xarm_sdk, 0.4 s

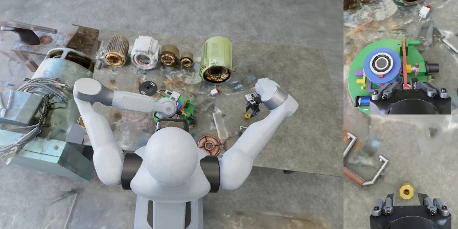R 498 -517 49, -4 -2 -100, 93 36 -5, 51. L 441 -36 167, 41 -23 -88, -50 -87 0, 16. Camera -170 2 1291, 46 0 -89, 2 -100 1
right.set_servo_cartesian([497.9, -516.5, 49.1, -177.3, 0.4, 111.4])
right.set_gripper_position(483)
left.set_servo_cartesian([440.8, -36.0, 167.0, -180.0, -28.3, -29.7])
left.set_gripper_position(154)

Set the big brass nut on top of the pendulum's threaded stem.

right.set_servo_cartesian([497.4, -517.2, 40.4, -177.3, 0.4, 111.3])
right.set_gripper_position(490)
left.set_servo_cartesian([441.0, -36.3, 167.2, -180.0, -28.2, -29.7])
left.set_gripper_position(153)
